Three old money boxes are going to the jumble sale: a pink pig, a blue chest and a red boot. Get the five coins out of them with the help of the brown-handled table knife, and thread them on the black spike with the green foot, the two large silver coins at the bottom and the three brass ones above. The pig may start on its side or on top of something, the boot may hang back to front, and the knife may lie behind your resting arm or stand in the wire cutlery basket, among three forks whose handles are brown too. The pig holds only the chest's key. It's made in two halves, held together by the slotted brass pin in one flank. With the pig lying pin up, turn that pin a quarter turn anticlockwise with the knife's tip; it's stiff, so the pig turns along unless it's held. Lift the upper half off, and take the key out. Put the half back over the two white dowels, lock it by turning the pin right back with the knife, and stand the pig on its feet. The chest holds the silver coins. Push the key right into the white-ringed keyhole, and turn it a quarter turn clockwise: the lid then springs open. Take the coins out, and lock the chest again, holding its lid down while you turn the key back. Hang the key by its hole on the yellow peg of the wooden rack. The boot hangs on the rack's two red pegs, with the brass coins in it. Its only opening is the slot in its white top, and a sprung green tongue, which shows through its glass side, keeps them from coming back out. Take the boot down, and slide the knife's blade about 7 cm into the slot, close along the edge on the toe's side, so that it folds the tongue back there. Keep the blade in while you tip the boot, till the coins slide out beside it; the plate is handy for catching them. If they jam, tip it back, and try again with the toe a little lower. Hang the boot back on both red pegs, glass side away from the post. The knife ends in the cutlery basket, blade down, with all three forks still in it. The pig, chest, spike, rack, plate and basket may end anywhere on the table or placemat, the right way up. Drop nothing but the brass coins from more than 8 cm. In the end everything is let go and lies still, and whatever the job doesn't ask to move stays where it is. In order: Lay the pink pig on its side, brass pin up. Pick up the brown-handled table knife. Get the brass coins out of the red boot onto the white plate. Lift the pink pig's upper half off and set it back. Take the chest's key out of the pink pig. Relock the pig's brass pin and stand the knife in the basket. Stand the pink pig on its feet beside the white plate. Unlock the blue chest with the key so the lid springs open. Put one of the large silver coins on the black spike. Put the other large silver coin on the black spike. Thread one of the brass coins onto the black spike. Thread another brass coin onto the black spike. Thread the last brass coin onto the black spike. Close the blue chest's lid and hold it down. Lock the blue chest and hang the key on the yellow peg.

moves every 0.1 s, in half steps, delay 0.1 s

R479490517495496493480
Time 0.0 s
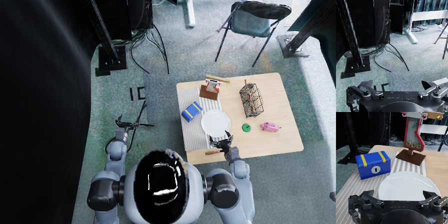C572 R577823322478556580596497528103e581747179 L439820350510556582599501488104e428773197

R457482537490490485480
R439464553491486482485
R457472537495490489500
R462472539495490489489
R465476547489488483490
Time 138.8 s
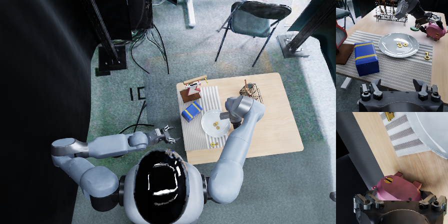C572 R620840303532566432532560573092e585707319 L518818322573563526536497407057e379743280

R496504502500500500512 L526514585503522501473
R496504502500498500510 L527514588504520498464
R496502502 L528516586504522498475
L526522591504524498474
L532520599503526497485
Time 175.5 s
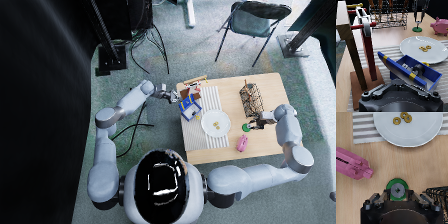C572 R636838335475597501500499600031e628718262 L529827376581558495494500400000e423743312

R499540498
R502538499
R500524500500502500514
R500508500500502500510
R503500501500500500507
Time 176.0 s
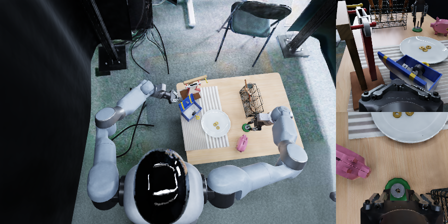C572 R636845335475597501500499600036e627722265 L529827376581558495494500400000e423743312

hold
hold
hold
R499452503
R498404501
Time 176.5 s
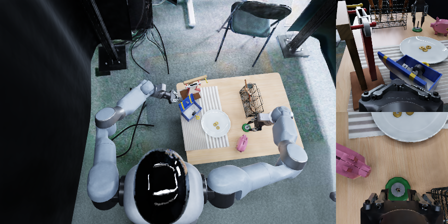C572 R636844334475597500500500600040e627720264 L529827376581558495494500400000e423743312

R491398484501488497500
R476422458500474496500
R447452455500466496500
R434464466502464495500
R441482481501474497500
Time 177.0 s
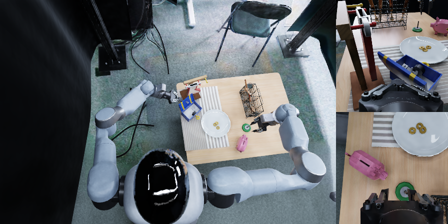C572 R632825327480598497483500599040e632707254 L529827376581558495494500400000e423743312

R442486495501480497500
R437486504503478497500
R422482510503474497500
R449486508503484497500
R448492515504484498500
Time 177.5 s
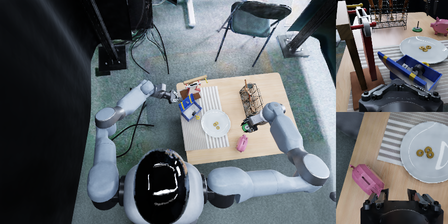C572 R617822326484599494463500593040e632704252 L529827376581558495494500400000e423743312

R440494516505480496500
R420492521505474496500
R441494515504482498500
R444496521504484498500e496504523
R443498523505480496500e494508528
